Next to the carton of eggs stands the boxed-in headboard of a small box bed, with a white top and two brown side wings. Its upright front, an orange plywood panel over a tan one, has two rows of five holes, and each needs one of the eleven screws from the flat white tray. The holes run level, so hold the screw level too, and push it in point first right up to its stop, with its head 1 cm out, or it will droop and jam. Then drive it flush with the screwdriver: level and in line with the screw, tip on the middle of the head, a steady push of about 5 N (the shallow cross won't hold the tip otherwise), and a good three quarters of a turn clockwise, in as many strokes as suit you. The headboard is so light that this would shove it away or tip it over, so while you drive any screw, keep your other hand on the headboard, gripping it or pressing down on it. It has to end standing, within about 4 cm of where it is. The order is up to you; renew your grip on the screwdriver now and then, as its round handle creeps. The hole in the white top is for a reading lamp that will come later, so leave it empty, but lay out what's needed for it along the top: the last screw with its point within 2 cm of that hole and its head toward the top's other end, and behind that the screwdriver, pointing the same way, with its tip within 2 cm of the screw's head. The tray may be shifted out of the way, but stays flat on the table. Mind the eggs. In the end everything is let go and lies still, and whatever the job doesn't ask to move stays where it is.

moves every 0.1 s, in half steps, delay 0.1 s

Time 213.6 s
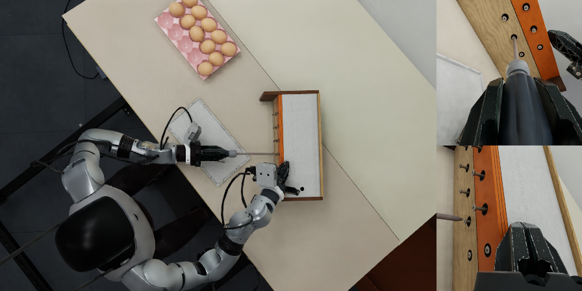C588 R542774249547549574581443487000e493762183 L501786256600508500507410458026e411778263

R488534492494500513500
R490534490494500513500 L503502499
R488532492492500512500 L504502501
R488534492492500512500 L506502499
R490534490492500512500 L504500498516502501490
R491534492492500512500 L503500499532502500490
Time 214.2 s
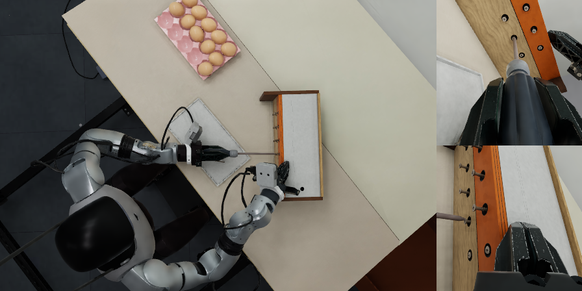C588 R542774249547549574581443487000e493762183 L502786256600508500507410457026e412778264

R490534490492500512500 L503500499556504500490e503498502
R488534492492500512500 L504500498569504499490e504498505
R488532492493500510500 L503500499586504499490
R490534490492500512500 L504500498596504498490
R488534492494500513500 L503500499603506499490
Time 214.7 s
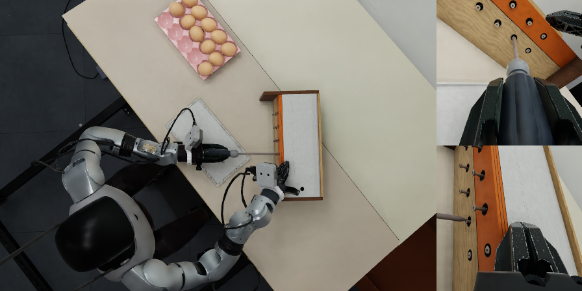C588 R542774249547549574581443487000e493762183 L502786256600507500504439421026e413777265

R490534490494500513500 L503500499604506497490
R490534490492500512500 L504500501604504497490
R488534492492500512500 L504500501604502497490
R490534490492500512500 L503500502600502496490
R491534492492500512500 L503498502594504497490
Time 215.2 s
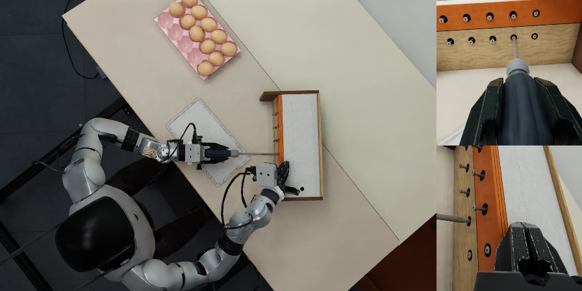C588 R542774249547549574581443487000e493762183 L502787256600505499499513401026e415773270

R491534492492500512500 L503498502590504497490
R488534492492500512500 L503498502589504498490
R488530492495500511500 L503498499584504498490
R488532492493500510500 L503496499583504496490
R490534490492500512500 L503496499578504496490
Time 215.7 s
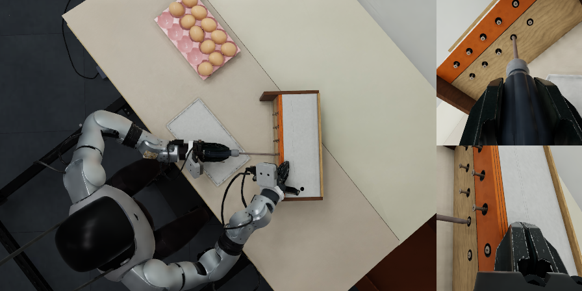C588 R542774249547549574581443487000e493762183 L503787256600505498495572431026e418769274

R491534492492500512500 L503496502577502497490
R490534490494500513500 L502496501573502497490
R488532492492500512500 L502496501571504496490
R488532492493500510500 L502496501564504496490
R490534490492500512500 L502494504558502497490
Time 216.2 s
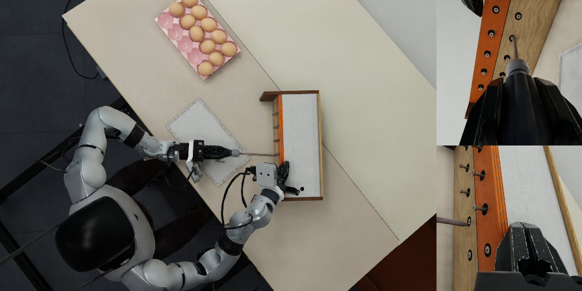C588 R542774249547549574581443487000e493762183 L503787256600505496494598480026e421766276

R491534492492500512500 L502494504547500496490
R490534490494500513500 L501494506538500497490
R488534492492500512500 L494496505521500498490
R488532492495500511500 L488498504511500498490
R490534490492500512500 L476482503492498494490
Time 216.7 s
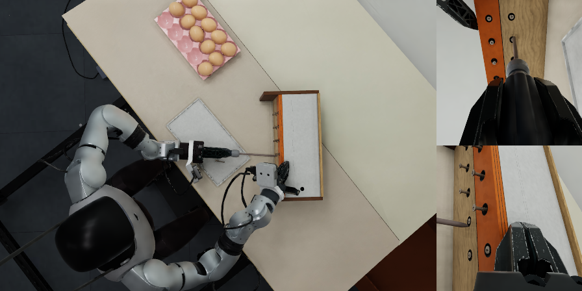C588 R542774249547549573581443487000e493762183 L502787255600506495494600507026e422764277

R490534490492500512500 L466468500477498491490
R490534490492500512500 L476452503465498488490
R490534490492500512500 L492442502461498485490
R491534492492500512500 L502458501434500490490
R491534492492500512500 L501476506405498497490
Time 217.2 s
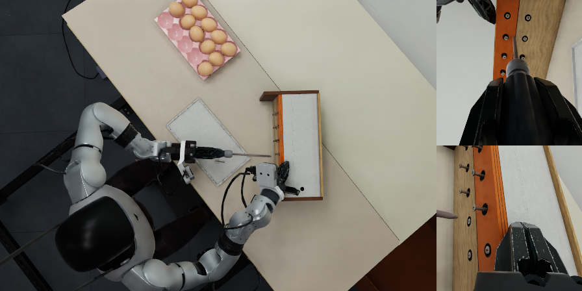C588 R542774249547549574581443487000e493762183 L498781255600501496499599486026e417764278

R488532492492500512500 L502486508386498499490
R488532492495500511500 L504486512382496498490
R488532492495500511500 L505484511380496497490
R491534492492500512500 L504486512377496498490
R490534490492500512500 L505488511379498499490
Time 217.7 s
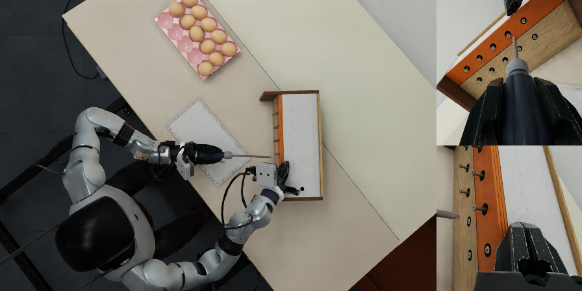C588 R542774249547549574581443487000e493762183 L497780254600501497498556417026e413767275

R488534492492500512500 L505488511379498499490
R488532492492500512500 L505488513379498499490
R491534492492500512500 L503490514378496501490
R488534492492500512500 L503490514380496502490
R488532492492500512500 L504490512380496502490
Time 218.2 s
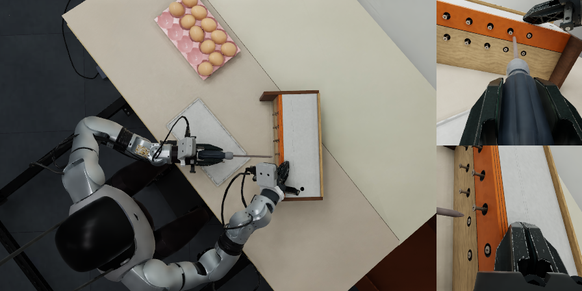C588 R542774249547549574581443487000e493762183 L498780254600502499500468405026e411772270

R488532492494500513500 L503490509379498499490
R490534490494500513500 L503494509379498499490
R491534492492500512500 L500494510421498499490
R488534492492500512500 L500494507464498499490
R488532492492500512500 L499494504491500499490
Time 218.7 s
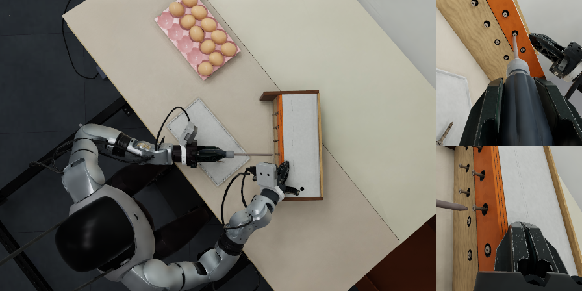C588 R542774249547549574581443487000e493762183 L499780255600503500502410456026e410776266

R488532492493500510500 L499496502
R488534492492500512500 L499498502
R491534492492500512500 L499498502
R490534490494500513500
R488532492494500513500
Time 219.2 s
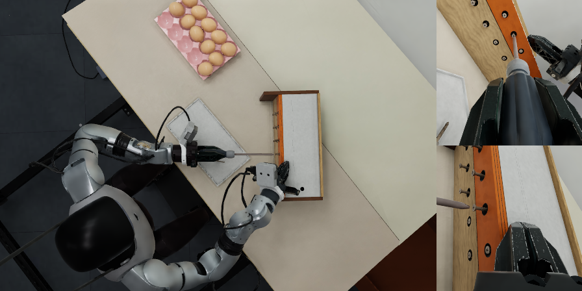C588 R542774249547549573581443487000e493762183 L499779255600502499502409458026e410775266

R488532492495500511500
R488534492492500512500
R488534492492500512500
R490534490492500512500
R491534492492500512500
R491534492492500512500 L503500502
R488534492492500512500 L505500503500502500490
R488530492495500511500 L505500503
R488530492495500511500 L504502501
R490534493492500512500
R490536490492500512500
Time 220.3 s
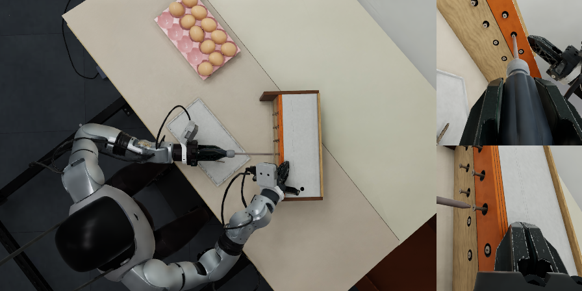C588 R542774249547549574581443487000e493762183 L499779256600502499502409458026e410775267

R490534490492500512500 L504498501
R488532492495500511500 L504500501
R488534492492500512500 L503500499
R491534492492500512500 L503500499e501508488
R491534492492502512500 Le501508488
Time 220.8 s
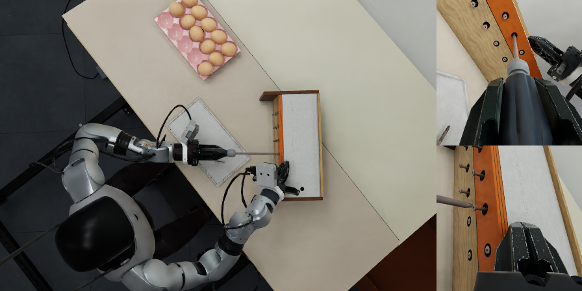C588 R542774249547549574581443487000e493762183 L500779256600502498501409458026e410775267

R488532492492500512500
R488532492495500511500 L501504503
R488532492494500513500
R491534492492500512500
R490534490492500512500
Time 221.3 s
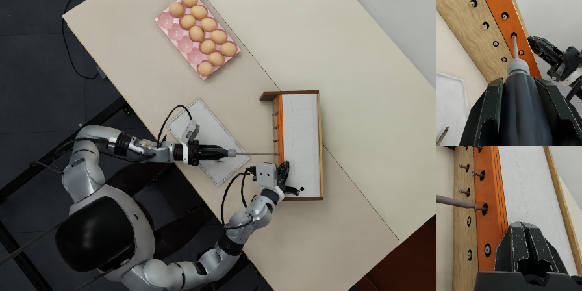C588 R542774249547549574581443487000e493762183 L500779256600502498501409458026e410776266

R488532492492500512500
R488532492493500510500
R491534492492500512500
R491534492492500512500
R490534490494500513500
R488532492493500510500
R488532492493500510500
R488532492492500512500
R490534490492500512500
R490534490494500513500
R491534492492500512500 L502500501
R491534492492502512500 L502500501516500501490
R488534492492500512500 L502500501532500500490
R488532492493500510500 L503500499556500500490
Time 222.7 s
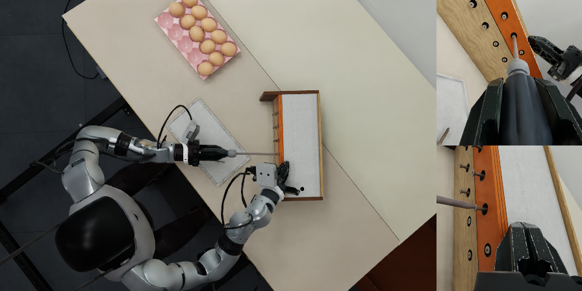C588 R542774249547549573581443487000e493762183 L500779256600502498501411454026e410776266

R488532492495500511500 L503500499572500498490
R488534492494500513500 L503500499587500497490
R490534490492500512500 L503500499596498498490
R490534490492500512500 L503500499602498497490
R491534492492500512500 L503500499604498497490
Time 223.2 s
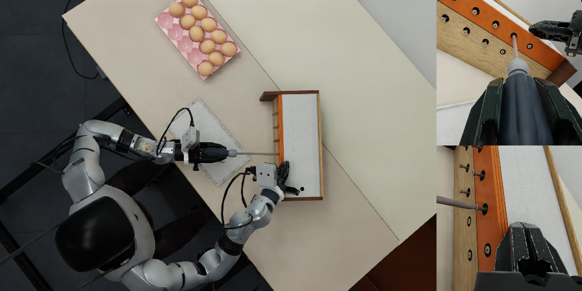C588 R542774249547549574581443487000e493762183 L501779256600501499500452412026e412774269

R491534492492502512500 L502500501604498497490
R490534490492500512500 L503500502604498497490
R488532492495500511500 L503500502600498496490
R488532492494500513500 L502500501594500497490
R490534493492500512500 L502500501592500498490
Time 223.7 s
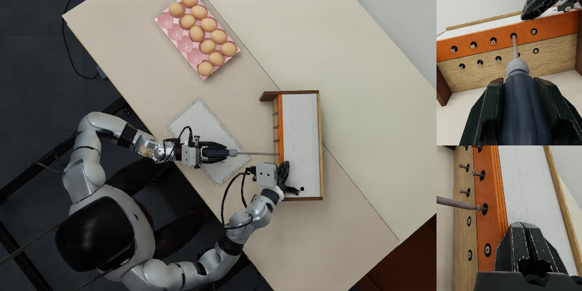C588 R542774249547549574581443487000e493762183 L501779256600500499499527404026e414769274

R488534492492500512500 L502498501589498498490
R488532492492500512500 L503498499586498496490
R488532492493500510500 L502498501583498496490
R491534492492500512500 L502498501580500497490
R491534492494500513500 L502498501577500497490
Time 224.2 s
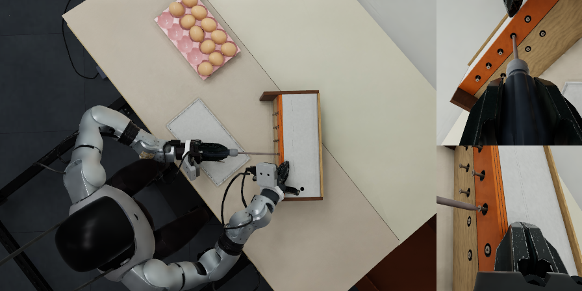C588 R542774249547549573581443487000e493762183 L501779256600499498499580440026e417765277

R490534490494500513500 L502498501573500497490
R488532492493500510500 L502498501570500497490
R487532494493500510500 L502496501564500498490
R488532492492500512500 L502496501558498497490
R490534490494500513500 L502498501546498497490
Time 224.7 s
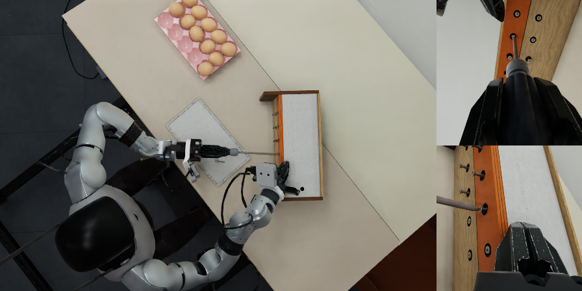C588 R542774249547549573581443487000e493762183 L501779256600500497500599488026e420763279

R490534490494500513500 L502498504538498497490
R491534492492500512500 L495496504524498497490
R490534490492500512500 L489494505512500496490
R488534492492500512500 L491494503
R488532492495500511500 L495494504455502498490
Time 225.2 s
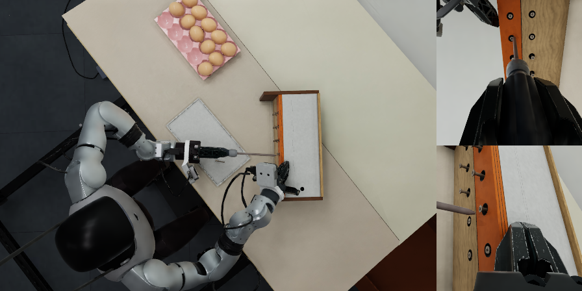C588 R542774249547549573581443487000e493762183 L501780256600500496500600508026e421762279

R491534492492500512500 L497494501410502501490
R490534493492500512500 L499490504378502501490
R488534492492500512500 L503484509372498499490
R488532492495500511500 L504482512369496499490
R488532492495500511500 L503482509369496499490
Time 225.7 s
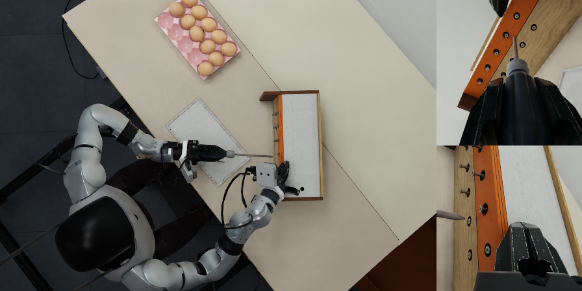C588 R542774249547549573581443487000e493762183 L499781255600502496496581441026e416765277

R490532493493500510500 L503482509369496499490
R488534492492500512500 L503484509369498499490
R490534490492500512500 L504484512369498499490
R488532492492500512500 L504486512369498499490
R491534492492502512500 L504486512368496501490
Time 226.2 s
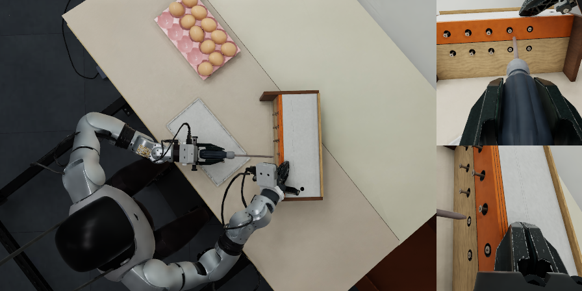C588 R542774249547549574581443487000e493762183 L499781255600502498498495400026e413770272

R491534492492502512500 L502488511368496501490
R490534490494500513500 L502488508368498501490e488522472
R488532492494500513500 L502490508368498501490
R488532492493500510500 L503490507415500500490
R488534492492500512500 L502490504461500497490
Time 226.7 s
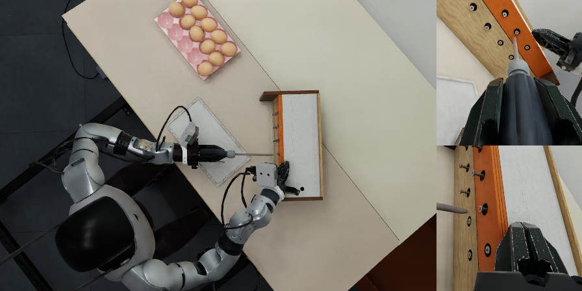C588 R542774249547549573581443487000e493762183 L499780256600504499503414448026e410775267

R491534492492500512500 L500492500490500498490
R491534492492500512500 L500494500
R490534490493500510500 L500494500
R488532492493500510500
R488532492495500511500
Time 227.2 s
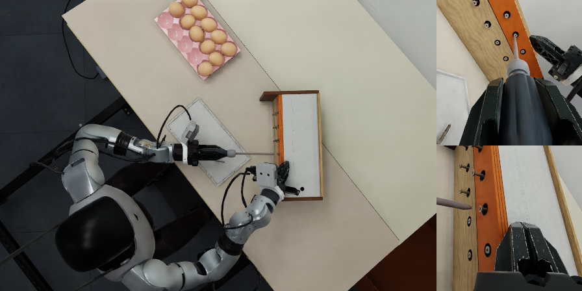C588 R542774249547549574581443487000e493762183 L500780256600503499502409458026e410776266

R491534492494502513500
R491534492492502512500
R490534490492500512500
R488532492494500513500
R488534492494500513500
R491534492492502512500
R491534492492500512500 L502500501
R488534492492500512500 L504500501
R488532492495500511500 L507500500
R488532492493500510500 L509502501
R490534493493500510500 L506504499
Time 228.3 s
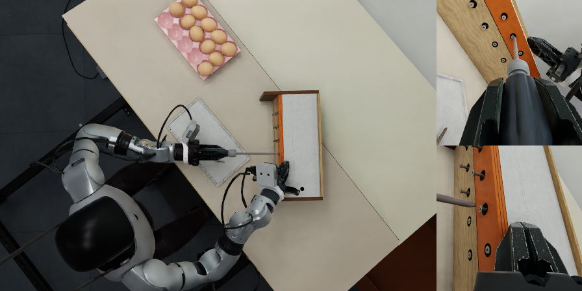C588 R542774249547549573581443487000e493762183 L500779256600502499501409458026e410776266

R491534492492502512500 L504504498
R490534490492500512500 L501504498
R488532492494500513500 L501504498e500508490
R488534492494500513500 L502504497e499508487
R491534492492500512500 L503504499
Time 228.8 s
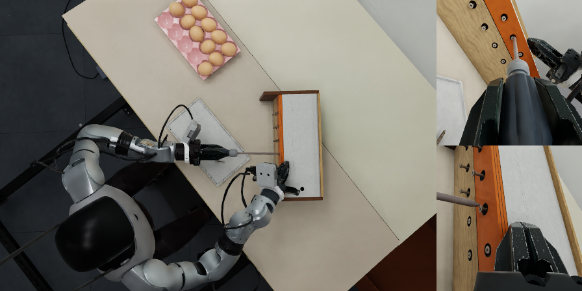C588 R542774249547549573581443487000e493762183 L501779256600502499501409459026e411776266

R490534490492500512500 L503504499
R488532492493500510500 L504502498
R488532492495500511500 L504500498517500500490
R491534492494500513500 L504498498533500498490
R491534492492502512500 L504500498556500497490
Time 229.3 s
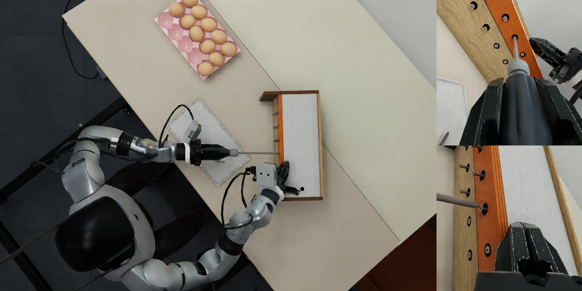C588 R542774249547549574581443487000e493762183 L501779256600503499502411453026e411776266

R488534492492500512500 L504500498570500497490
R488532492493500510500 L502500497586500499490
R488532492493500510500 L503500495596500498490
R490534490492500512500 L503500495602500497490
R491534492494500513500 L504502498602500497490
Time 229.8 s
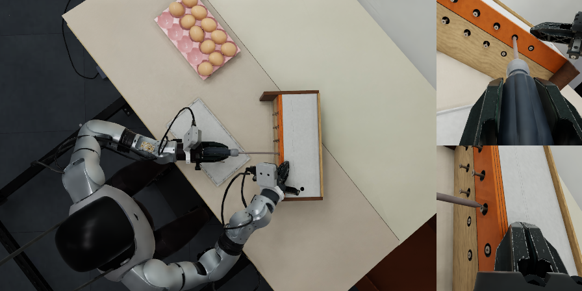C588 R542774249547549574581443487000e493762183 L502779256600502499500453412026e413774269

R491534492494500513500 L504502498602498497490
R488532492493500510500 L503502499604498497490
R488532492493500510500 L503502499600498496490
R488532492495500511500 L504502501594498497490
R491534492492502512500 L504502498590498497490
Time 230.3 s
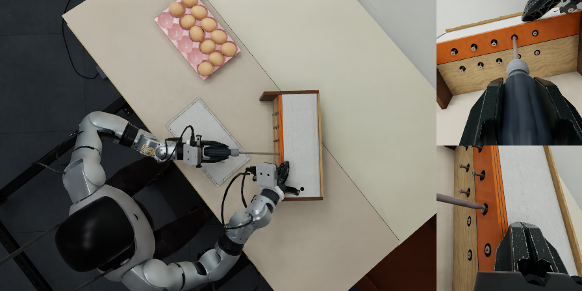C588 R542774249547549574581443487000e493762183 L502779256600500498498528404026e416769274

R491534492492502512500 L503500499587498497490
R490534490492502512500 L503500499584498498490
R488534492494500513500 L504500501583498496490
R490534490494500513500 L504500501578496496490
R491534492492500512500 L503498502576496496490
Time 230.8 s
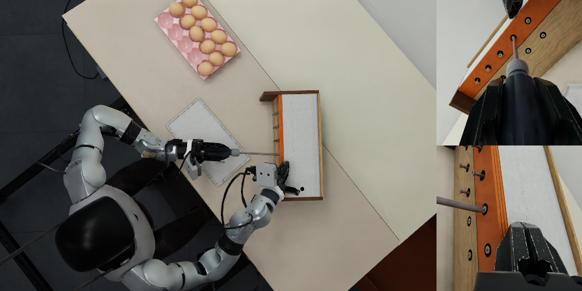C588 R542774249547549573581443487000e493762183 L503779256600499497499580440026e418765277

R488534492492500512500 L503498502573496497490
R488532492493500510500 L503498502571498496490
R488532492495500511500 L502496504564498496490
R491534492492500512500 L502496504558496497490
R491534492492500512500 L501494506547496496490
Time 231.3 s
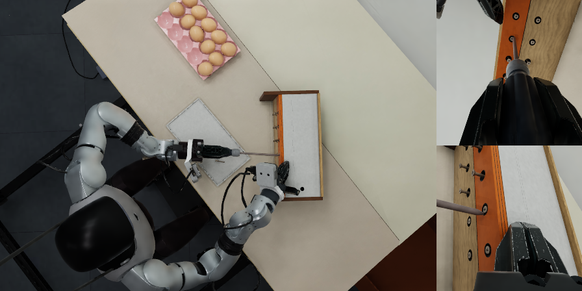C588 R542774249547549573581443487000e493762183 L503779256600500495499599488026e421762279

R488534492492500512500 L503494507538496495490
R488532492495500511500 L497492505521498495490
R488532492493500510500 L491494506511496495490
R490532493492500512500 L479492517493496495490
R491534492492500512500 L474492523481496496490
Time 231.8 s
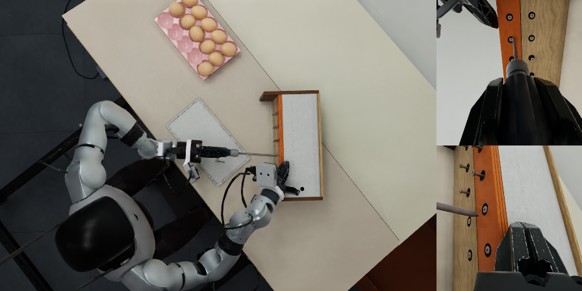C588 R542774249547549574581443487000e493762183 L501780256600501495499600507026e422761280

R490534490492500512500 L477488526476496496490
R488530492495500511500 L490484522477496494490
R488532492495500511500 L497486525482494495490
R491534492492500512500 L502488526485494494490
R490534490492500512500 L505492525486494495490
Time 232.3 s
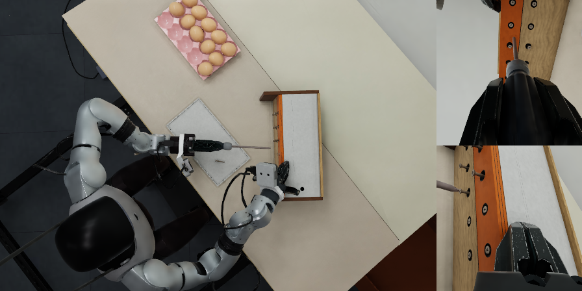C588 R542774249547549573581443487000e493762183 L497780261600501497499600493026e416759281

R488534492492500512500 L503494527488494496490
R488532492495500511500 L501492523491494496490
R491534492492500512500 L502492518453496497490
R491534492492500512500 L501492513415496497490
R488534492492500512500 L504492512389496496490
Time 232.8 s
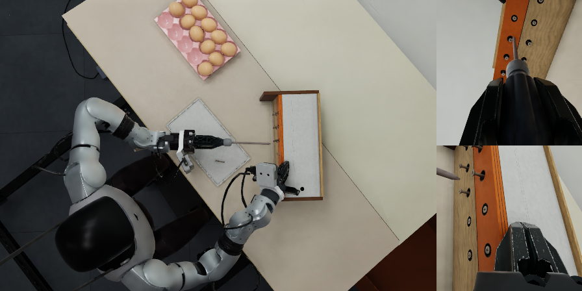C588 R542774249547549574581443487000e493762183 L497780263600501498499596473026e415759281

R488530492495500511500 L505488513382494494490
R488532492495500511500 L506484512380494495490
R491534492492500512500 L505486513379496496490
R490534490492500512500 L506488512379496496490
R488534492492500512500 L506488512379496496490
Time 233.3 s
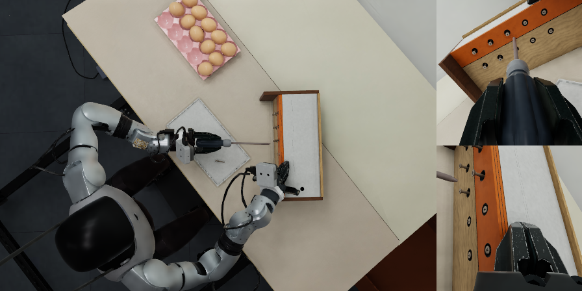C588 R542774249547549574581443487000e493762183 L497780263600502500499539408026e412763278

R488532492492500512500 L506488512379496496490
R491534492492502512500 L505490513380496497490
R491534492492500512500 L505490513380496497490
R488534492494500513500 L505492511379496496490
R488532492495500511500 L504492508379496496490e490524476
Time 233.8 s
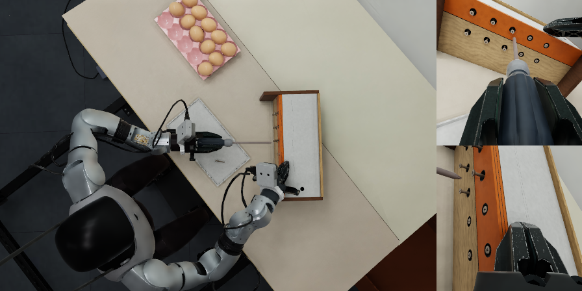C588 R542774249547549574581443487000e493762183 L498780263600503501502451413026e410768275

R488530492493500510500 L504494508377498498490
R488532492492500512500 L504492505421500499490
R491534492492502512500 L502492504463500497490
R491534492492500512500 L501494498491500496490
R490534490492500512500 L501496498
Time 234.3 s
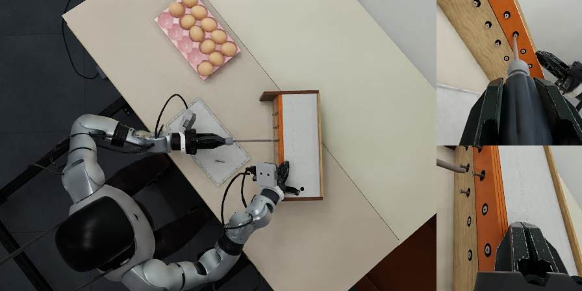C588 R542774249547549573581443487000e493762183 L498779264600503502504410457026e409771272

R488534492494500513500
R488532492493500510500
R490534490492500512500
R491534492492500512500
R491534492492500512500
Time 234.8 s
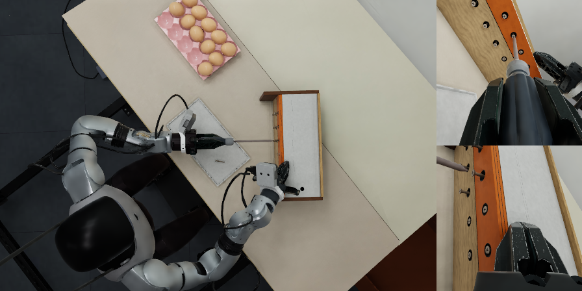C588 R542774249547549573581443487000e493762183 L498779264600502502503409458026e409771271

R488532492493500510500
R488532492495500511500
R488532492493500510500
R491534492492500512500
R491534492492502512500 L504500501
R490534490494500513500 L507502500
R488532492495500511500 L507502500
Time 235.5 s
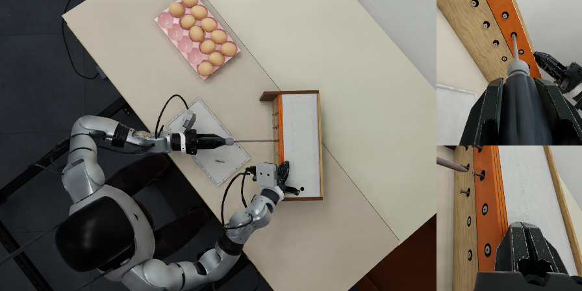C588 R542774249547549574581443487000e493762183 L499779264600502502503409458026e409771271

R488532492492500512500 L504500501e500514486
R488534492492500512500 Le497512486
R491534492492502512500
R491534492494500513500 L502496504
R490534490494500513500
